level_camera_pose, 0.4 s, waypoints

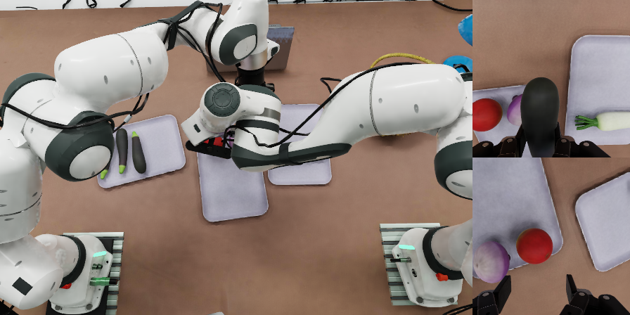R -77 874 383, -15 96 22, -97 -18 15, 68. L 43 865 456, 4 95 -31, 100 -4 2, 35. Camera 1025, 0 95 32, 100 0 0
R481718346485596522403482515068 L511716364504595469600496502035

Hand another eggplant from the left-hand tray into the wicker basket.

R495706348491596525400491500069 L509715367500596471600501502000
